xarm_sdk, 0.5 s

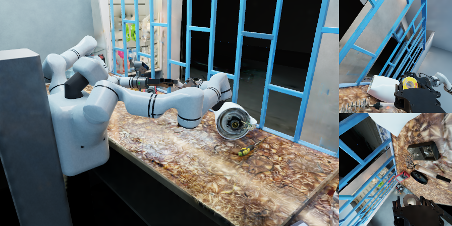R 466 -81 203, 33 91 -26, -74 8 -67, 61. L 453 -45 218, 51 -86 7, -76 -40 52, 45. Camera -335 -907 559, 60 70 -39, 76 -66 0
right.set_servo_cartesian([465.6, -81.2, 203.2, -110.9, 44.2, -34.7])
right.set_gripper_position(833)
left.set_servo_cartesian([453.5, -45.1, 217.9, 82.0, -58.6, 37.3])
left.set_gripper_position(617)

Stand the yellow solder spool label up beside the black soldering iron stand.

right.set_servo_cartesian([455.7, -107.9, 211.5, -111.0, 44.1, -34.6])
right.set_gripper_position(846)
left.set_servo_cartesian([454.0, -41.7, 217.8, 82.4, -58.8, 37.3])
left.set_gripper_position(0)
